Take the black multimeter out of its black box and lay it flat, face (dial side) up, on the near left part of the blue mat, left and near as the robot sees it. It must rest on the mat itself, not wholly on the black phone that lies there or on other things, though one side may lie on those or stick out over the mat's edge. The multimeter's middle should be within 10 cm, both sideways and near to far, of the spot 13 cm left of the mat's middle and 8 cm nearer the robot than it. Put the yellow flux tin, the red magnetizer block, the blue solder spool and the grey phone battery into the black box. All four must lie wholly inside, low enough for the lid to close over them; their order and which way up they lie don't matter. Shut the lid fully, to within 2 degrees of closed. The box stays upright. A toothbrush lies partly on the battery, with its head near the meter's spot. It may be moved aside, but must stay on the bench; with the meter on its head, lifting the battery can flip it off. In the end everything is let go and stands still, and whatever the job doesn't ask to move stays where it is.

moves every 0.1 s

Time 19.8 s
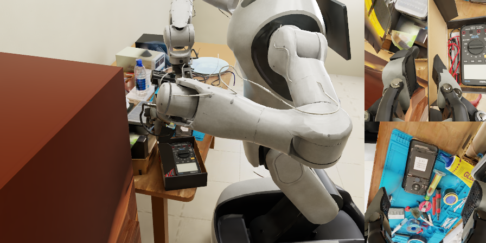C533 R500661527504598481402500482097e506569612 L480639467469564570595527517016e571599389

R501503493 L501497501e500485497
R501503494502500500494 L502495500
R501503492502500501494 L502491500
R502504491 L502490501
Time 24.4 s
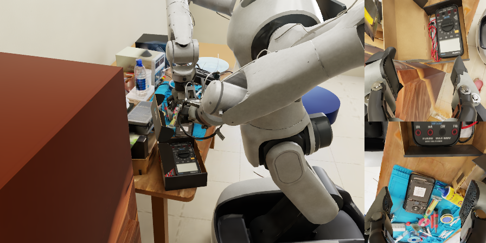C533 R503667506502599488401500483092e499569585 L506630450468564570593536509066e592546399

R503503486 L510502492499502502528
R503503485e500497481 L511502492498502503528
R503503485501499500500e501496479 L512502491498502503518
R501503486 L512502491499503503500
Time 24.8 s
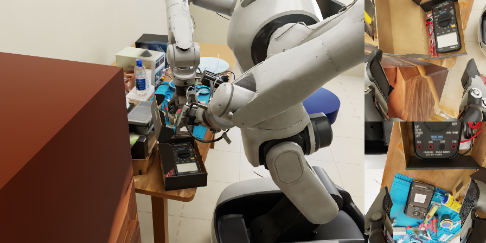C533 R504668500502599488402500483092e498569578 L511631447468564570591541505093e595543401

R501503485 L512503491499503503500
R503504484 L512503490498502503500
R503503487501500500500 L509502492
R503503487501500500504e503498482 L509502493499502501527
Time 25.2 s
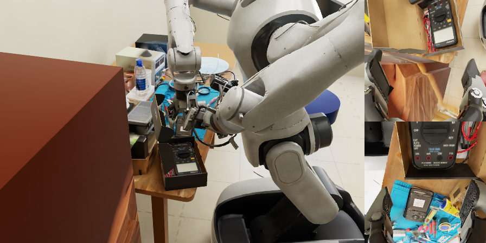C533 R504669495502599489401500483092e499570572 L515632443468564570590544501098e597541403

R501503485e503497480 L511502492499503503527
R499504486501499500500 L511502490499502503517
R499504486502499500500 L511502491499502502500
R500505486 L511502491498502502500
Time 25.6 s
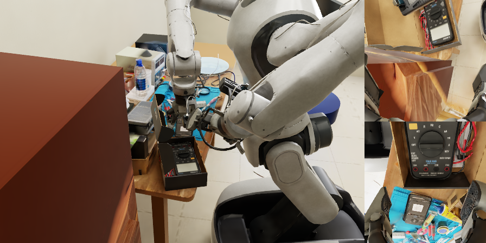C533 R503670490502600491402500483095e500570566 L519632440468564570588548497120e599540405

R502504486 L510502491498502502500
R502504488 L509502492499501502500
R502503492501500500500e503499488 L505502495
R502502492501500500507e504498488 L503501498
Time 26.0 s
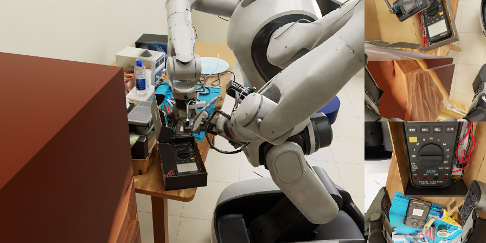C533 R504672486502600492401501483096e501571561 L522633438467564570587550495120e600539406

R499502492501499501507
R499502492
R500503493
R501503493
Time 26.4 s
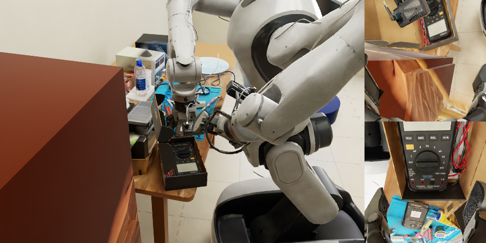C533 R503672483501600492402499482101e501572558 L522633438467564570587550495120e600539407

R501503494
R501503494501500499500
R501503495
R501503495
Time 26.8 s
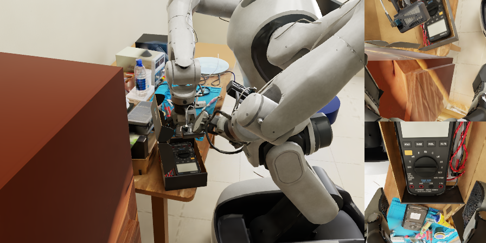C533 R502673481501600493401500483101e502573555 L522633438467564570587550495120e600539407

R501502496
R501502496
R501502495501500500500
R502503495
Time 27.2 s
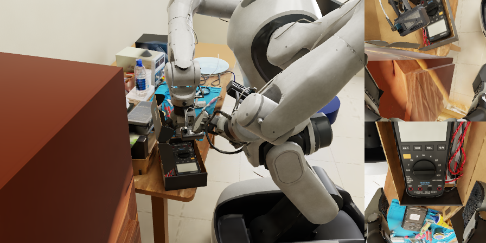C533 R502673479501600493401500483101e503574554 L522633438467564570587550495120e600539407

R502503495
R501503496
R501502496
R502502496
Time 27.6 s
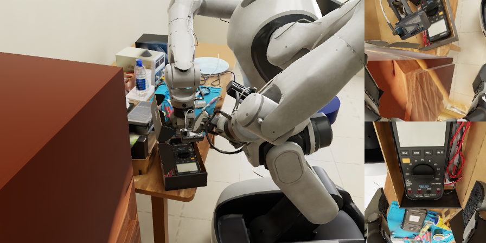C533 R502674478501600493401500483101e503574552 L522633438467564570587550495120e600539407

R502502497
R502502498
R502501499
R502501500
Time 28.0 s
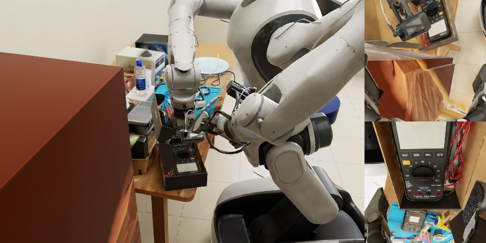C533 R502674477501600493401500483101e503575551 L522633438467564570587550495120e600539407

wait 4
R501510500
R500520500
R500524500
R500522500501499500500
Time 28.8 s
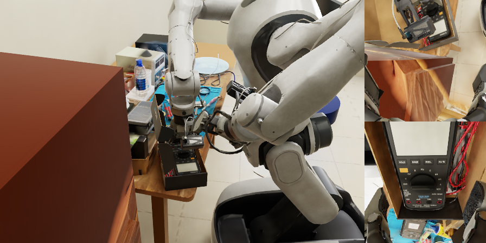C533 R502681477501600494402500483101e503579550 L522633438467564570587550495120e600539407

R502519500
R503517500
R503515500
R502514500
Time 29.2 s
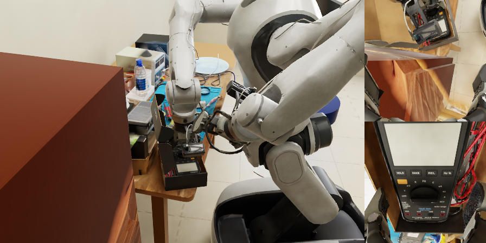C533 R503687477501600494402500482101e504583548 L522633438467564570587550495120e600539407

R501512500
R501510500e503501494
R501507500e503498494
R500503500
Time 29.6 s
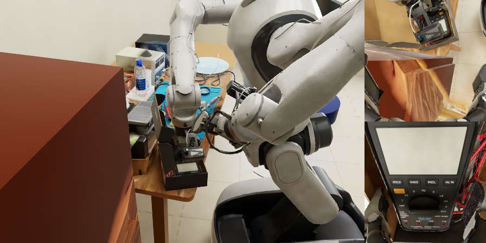C533 R503691477501600494402500482101e505584547 L522633438467564570587550495120e600539407

R499501500500500500469
R500500500500500500469
R499500500500500501480
R498500500500500501483
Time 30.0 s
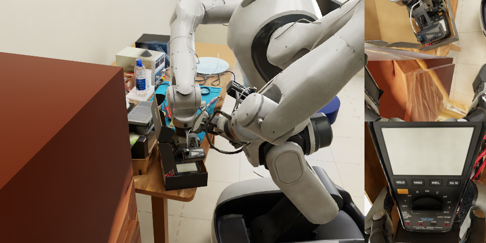C533 R504691477502600494402501482089e505584546 L522633438467564570587550495120e600539407

R498500500500500500483
R498500500500500500483
R498496500
R499492500
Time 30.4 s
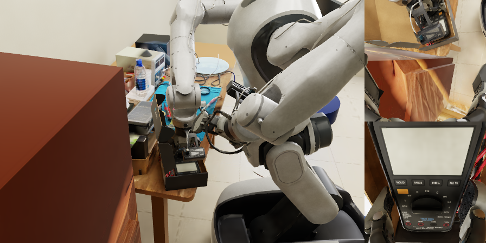C533 R504691478502600495402501482089e505583547 L522633438467564570587550495120e600539407

R499479500
R499467498
R499458499
R500455501
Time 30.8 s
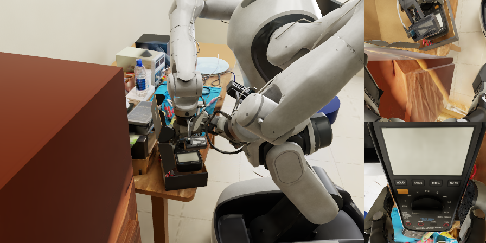C533 R505679478503600495402502482089e504576549 L522633438467564570587550495120e600539407

R499471501
R497488499
R498498499
R498498499
R498498499
R498498499
R498498499
R498498499
R499498499
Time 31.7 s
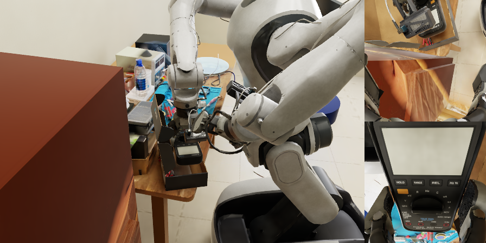C533 R504674478502600495402501482089e504572552 L522633438467564570587550495120e600539407

hold
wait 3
R501500515
R502500530
R500500527
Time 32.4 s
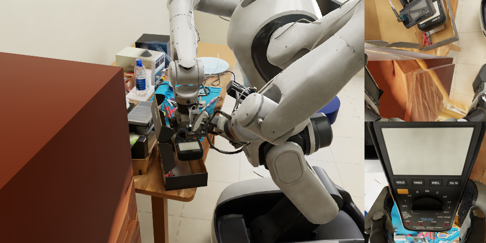C533 R505674485502600494402501482089e502570557 L522633438467564570587550495120e600539407

R499500528
R500500533
R500501539
R498500539
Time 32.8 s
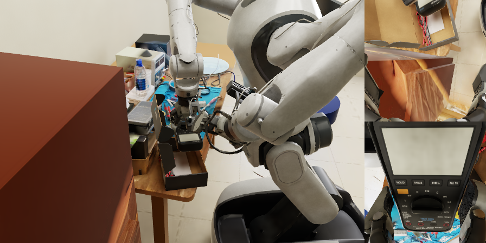C533 R506674497502600494402501482089e501566567 L522633438467564570587550495120e600539407

R497500539
R496500539e498496535
R497501538e499497535
R498501538
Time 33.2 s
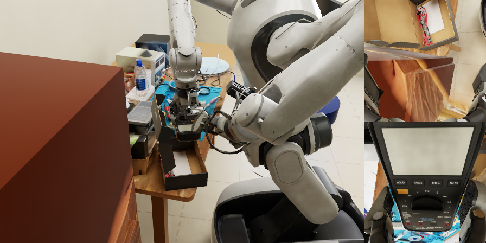C533 R504674512502600494402500482089e500564580 L522633438467564570587550495120e600539407

R499501538500502500490
R507502536500505500490
R515504534501508499490
R520505532501508499490
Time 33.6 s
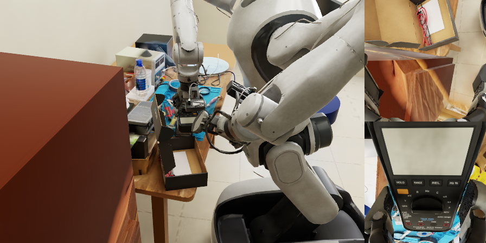C533 R508675526501600494401500490089e501562591 L522633438467564570587550495120e600539407

R524505527500510499490
R529506524500511498490
R531507521500511498490
R530513520500511498490
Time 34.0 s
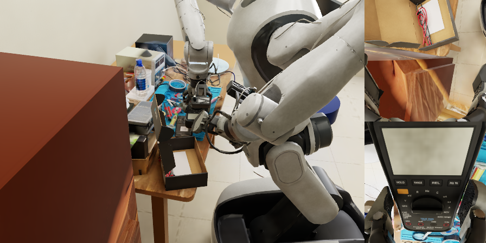C533 R517677535500600493400500506089e502563598 L522633438467564570587550495120e600539407

R531518519500510497490e497521513
R525516516501507497490e497520510
R516522508501503498490
R506530502
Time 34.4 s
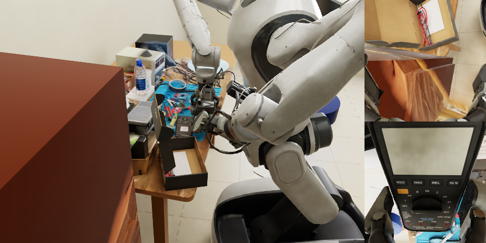C533 R524684539501600493401502515089e501570600 L522633438467564570587550495120e600539407

R505526502
R504517502
R503510501
R502507501
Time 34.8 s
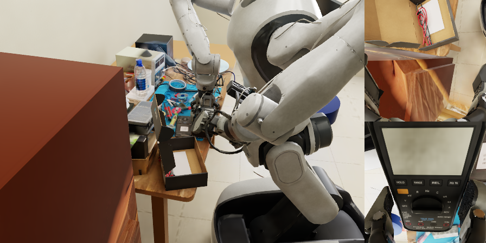C533 R524690539501600494401502515089e499575597 L522633438467564570587550495120e600539407

R503504501500500499519e499497494
R502502501500500499519e499496495
R501501503501499500516
R501501502
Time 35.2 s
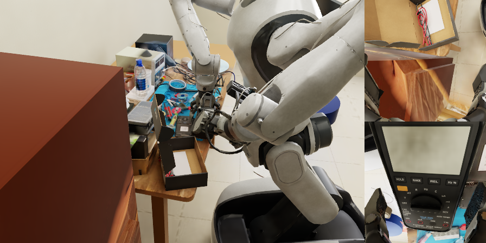C533 R525691539502600493401503515106e499574596 L522633438467564570587550495120e600539407

R501502502
R501501502
R501501502
R501491501
R501480501
R501472500
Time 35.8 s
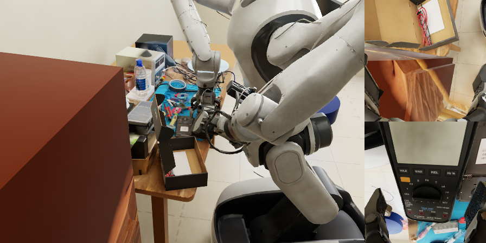C533 R525686539502600494401503515106e500571598 L522633438467564570587550495120e600539407

R500468500
R500480500
R499494500
hold
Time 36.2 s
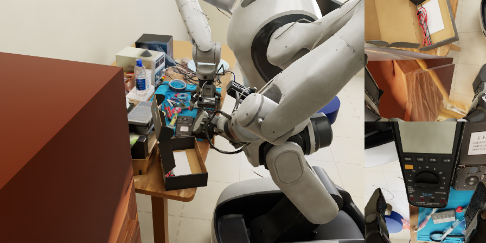C533 R525679539502600494401502515106e502565600 L522633438467564570587550495120e600539407

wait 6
R491500503499506501496
R481500506498512502500
R473500509497516502491
R469499511497518503492
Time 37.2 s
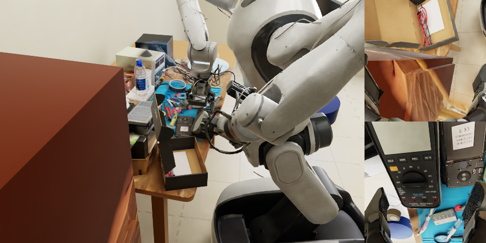C533 R518679542499600491405501531099e505566607 L522633438467564570587550495120e600539407

R467499512498519503489
R468500511498519503492
R467500511497519503489
R468500511497518503492
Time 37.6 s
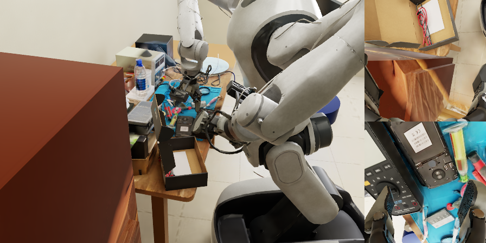C533 R504679546491599488416499554086e509568616 L522633438467564570587550495120e600539407

R468500512497519503489
R470500511497519503493
R470500511497518503489
R470500510497518502492
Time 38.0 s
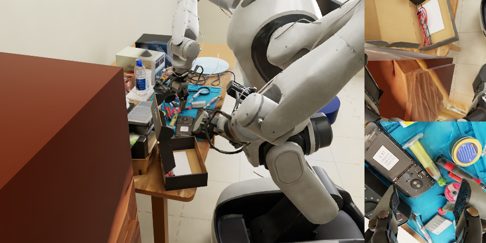C533 R493679550485598488430498572075e512571622 L522633438467564570587550495120e600539407

R481500506498511501495
R483500505499509502493
R482501506498511502493
R481500507498511501500e504509507
